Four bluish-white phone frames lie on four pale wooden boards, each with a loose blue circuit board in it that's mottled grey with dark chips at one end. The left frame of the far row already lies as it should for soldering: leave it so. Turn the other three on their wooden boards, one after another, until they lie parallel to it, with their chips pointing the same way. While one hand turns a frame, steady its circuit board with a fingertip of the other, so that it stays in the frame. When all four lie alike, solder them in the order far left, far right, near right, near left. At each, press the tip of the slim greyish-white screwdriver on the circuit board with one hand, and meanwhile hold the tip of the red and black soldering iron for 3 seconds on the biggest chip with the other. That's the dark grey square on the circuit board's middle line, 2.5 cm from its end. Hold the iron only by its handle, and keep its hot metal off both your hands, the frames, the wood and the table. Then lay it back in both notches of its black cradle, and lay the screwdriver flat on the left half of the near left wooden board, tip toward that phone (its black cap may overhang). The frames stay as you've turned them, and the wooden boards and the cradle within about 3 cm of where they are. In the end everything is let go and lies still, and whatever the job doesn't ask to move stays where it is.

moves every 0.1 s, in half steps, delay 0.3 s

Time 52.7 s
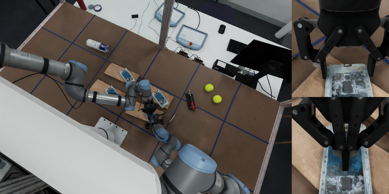C574 R517812285486591540594500533080 L514808296517581443404500472000

R516500507502470499490 L498504501
R516500509502470499490 L498504501
R515500510502472499490 L498504501
R514500508499474498490 L499504503
R511500508499480498490 L499504503
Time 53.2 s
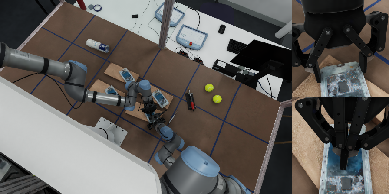C574 R519812286479591537588501548080 L513808296517581443404500472000

R510500506499484498490 L498504501
R507500505500490500490 L498504501
R506500503 L498504501
R505500504500498500514 L498504501
R504500503500500500507 L498504501
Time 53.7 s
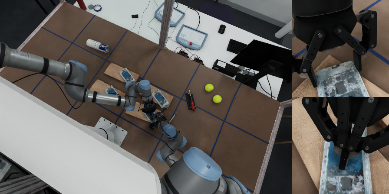C574 R521813286475591534581500558080 L514808296516581443404500472000

R504500503500500500507 L498504501
R504500503500500500507 L498504501
R503500501502500499506 L498504501
L498504501
L498504501
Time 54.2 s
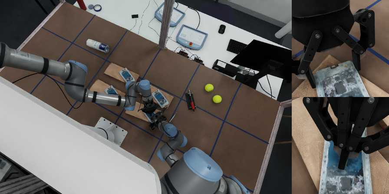C574 R521813287474591534580500560084 L514808296517581443404500472000

hold
hold
hold
hold
hold
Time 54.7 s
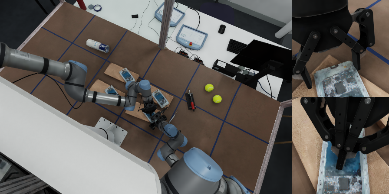C574 R522813287475590534580500560087 L514808296516581443404500472000

hold
hold
R499486503
R501476502
R501474502
R504478503
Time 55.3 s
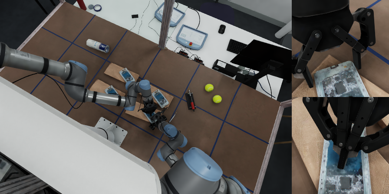C574 R521813287475590534580500560087 L514808296516581443404500472000

R504484503
R504492503
R504496503
R504498503
R504500503
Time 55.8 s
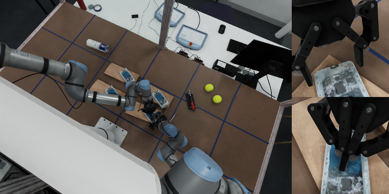C574 R521809287474590534580500560087 L514808296516581443404500472000

R503500501
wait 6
R500492500 L498494501
R500482500 L498486501
R500478500 L498474501
R500478500 L498464501
R500480500 L503456501
R500484500 L504454503
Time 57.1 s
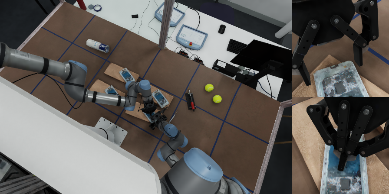C574 R521808287475590534580500560087 L513808296516581444404499472000

R500486500 L503456505
R500488500 L502460504
R500490500 L502466504
R500490500 L502468504
R500490500 L504470503
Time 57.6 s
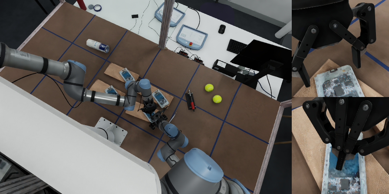C574 R521806287475590534580500560087 L513803295516581444404499472000

R500492500 L504472503
R500492500 L504474503
R500492500 L502476504
R498494501 L503476505
R498494501 L503478505
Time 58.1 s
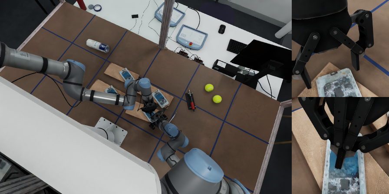C574 R522804287475590534580500560087 L513799295516581444404499472000

R498494501 L503480505
R500494500 L502482504
R500496500 L502482504
R499496498 L502484504
L504484503
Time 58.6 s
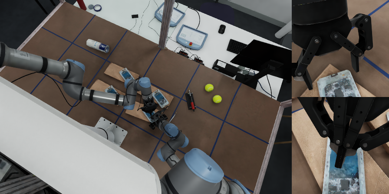C574 R521803287475590534580500560087 L513797296516581444404499472000

R499496498 L504486503
L504486503
L502486504
R500498500 L502486504
L502486504
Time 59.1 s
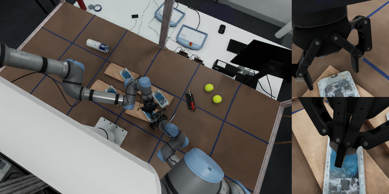C574 R521803287475590534580500560087 L513795295516581444404499472000

R500498500 L502486504
R500496500 L502486504
L502486504
L502486504
L502488504
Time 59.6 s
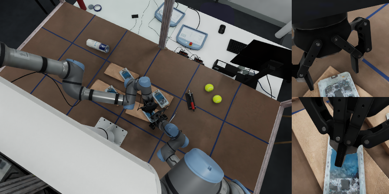C574 R521802287475590534580500560087 L513794295516581444404499472000

L502490504
L502492504
L504494503
L504494503
L504496503
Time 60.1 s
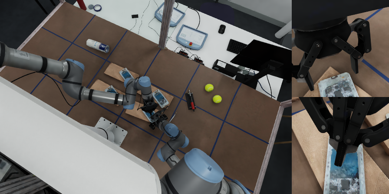C574 R521802287475590534580500560087 L513793295516581444404499472000

L503496501
hold
hold
hold
hold
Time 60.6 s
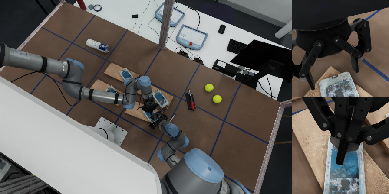C574 R521802287475590534580500560087 L513792296516581444404499472000

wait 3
L497504504500498500500
L494512510503492501500
L487522523505482504500
L477534538509472509500
L465546553513458511500
L455552568515446515500
L446558580516436516500
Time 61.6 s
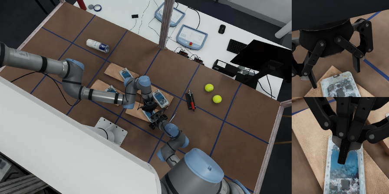C574 R521802287475590534580500560087 L513793297518582445405499469000

L437558594518426515500
L429554603517416514500
L420546612515410510500
L414536618513404507500
L410524623511400503500
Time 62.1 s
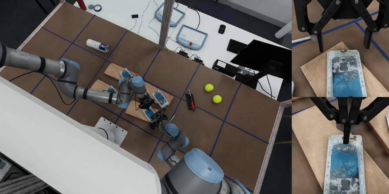C574 R521802287475590534580500560087 L507800308526587458418497443000

L407510622508400498500
L404498621506400494500
L404486616504404491500
L408476610500408488500
L412468601499416485500
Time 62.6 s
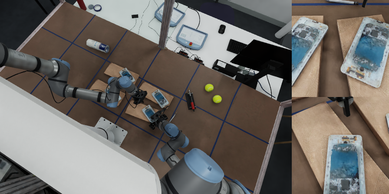C574 R521802287475590534580500560087 L496804323537590478450499413000

L419466590498424483500
L428464576498436483500
L440468560497448486500
L455476543499462489500
L471484525499476494500
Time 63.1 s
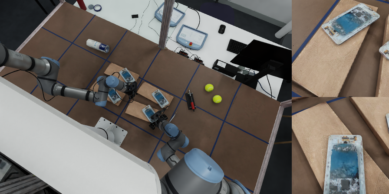C574 R521802287475590534580500560087 L482801342548588501500501400000

L483492514500486496500
L489498506499494498500
L493502504
L494502501
L496502500
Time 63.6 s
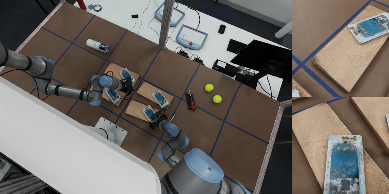C574 R521802287475590534580500560087 L476797348552585510519500402000

hold
hold
R503500501497504499500
R510502501494512501500
R522506499485526501500
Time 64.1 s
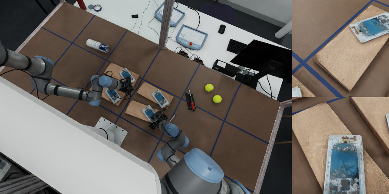C574 R521802287475590534580500560087 L475797348552585510519500402000

R533506498479540503500
R547508495471558502500
R560508492465572503500
R569508489461586503500
R576506485460598502500
R582502483459606500500
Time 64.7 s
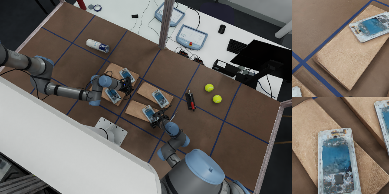C574 R525803287478593531587504550087 L475797348552585510519500402000

R583498477461612499500
R582494475461612496500
R577490474464610497500
R570488473468602495500
R559488474474590494500
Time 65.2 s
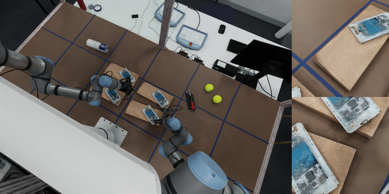C574 R537805284491598517599510496087 L476797348552585510519500402000

R548488478479574495500
R534490483486556496500
R520492491492536498500
R511494494495520498500
R504494498497510499500
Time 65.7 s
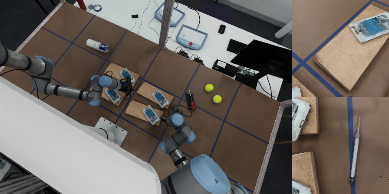C574 R548804280499600503585502447087 L476797348552585510519500402000

R500496500
R498496501
R498496501
hold
hold
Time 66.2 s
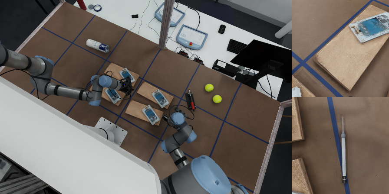C574 R550803279500600500578500437087 L476797348552585510519500402000

hold
hold
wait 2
R507508508500500500460
R512516514500500500460
R519524522500500500460
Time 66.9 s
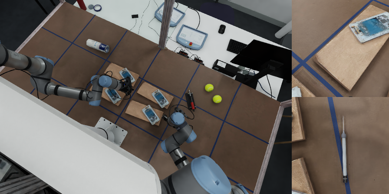C574 R550802279500600500578500437087 L476797348552585510519500402000

R523530526
R524532528500498500460
R524532528500498500469
R523530526500498500483
R521528525500500500485
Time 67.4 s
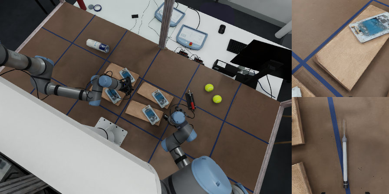C574 R551804281500600500578500437055 L476797348552585510519500402000

R520526523500500500493
R519524522
R518524520
R517522518
R516520516
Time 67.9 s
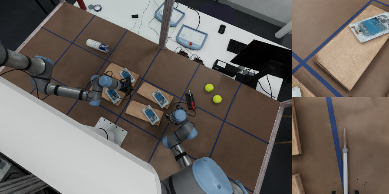C574 R554808285500600500578500438031 L476797348552585510519500402000

R515518515
R512516514
R511514512
R510514510
R508510507
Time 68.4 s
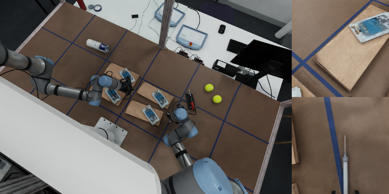C574 R557811288500600501579501438032 L475797348552585510519500402000

R507510505
R506510503
R505512504
R505512504
R504512503
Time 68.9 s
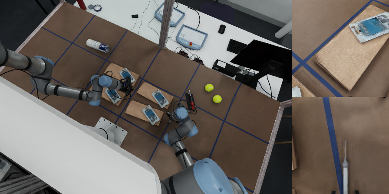C574 R558813289500600501579501438032 L475797348552585510519500402000

R504512503
R504510503
R504510503
R504510503
R504510503
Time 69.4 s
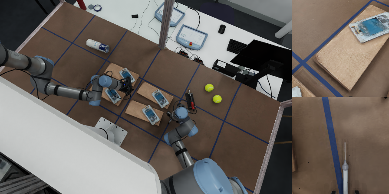C574 R558814290500600501579501438032 L475797348552585510519500402000

R504510503
R503510501
R503510501
R503510501
R503510501
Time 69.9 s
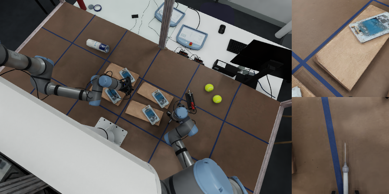C574 R559815290500600501579501438032 L475797348552585510519500402000

R503508501
R502506499
R502504499
hold
hold
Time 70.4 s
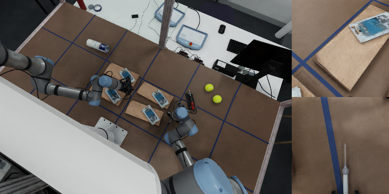C574 R559816291500600501579501438032 L475797348552585510519500402000

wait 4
R500500500499498498468
R500500500500498500468
R500500500500498500468
hold
R498500501500500500479
R498500501500500500492
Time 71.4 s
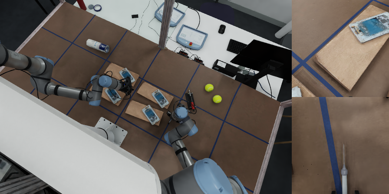C574 R559817291500600500578500438032 L475797348552585510519500402000

R498500501500500500493
R500500500500500500493
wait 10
R500488500
R500476500
R500464500
R499454503
R499450503
R499448503
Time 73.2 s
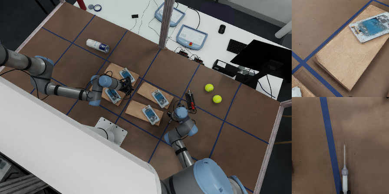C574 R559816290500600500579500438007 L475797348552585510519500402000

R499458503
R498458501
R500456500
R500454500
R501450502
